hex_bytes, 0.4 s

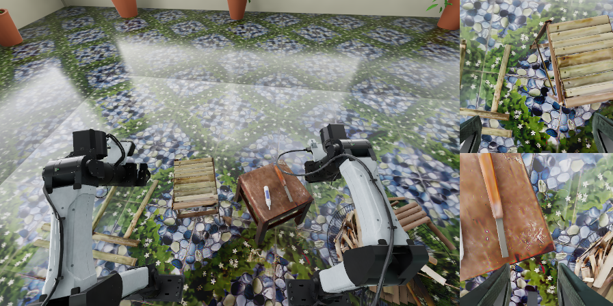R 282 616 370, -3 96 28, 100 1 8, 41. L -326 538 337, 2 87 50, 100 -1 -3, 98. Camera 1002, -2 79 62, 100 2 0

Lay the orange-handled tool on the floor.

9066C299982174D74A96E800800800800800800000
